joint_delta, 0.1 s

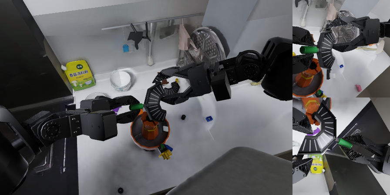R joints -112 -70 100 -128 -34 6 36, 440 -39 341, 32 78 -54, 65 24 72, 56. L joints -152 70 -139 -138 54 11 -25, 396 43 343, 31 -78 -55, -78 12 -62, 17. Camera 143 81 766, 54 -15 -83, -26 -97 0

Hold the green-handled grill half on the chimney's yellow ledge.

R494480497495496493517501 L500500500500499500500483
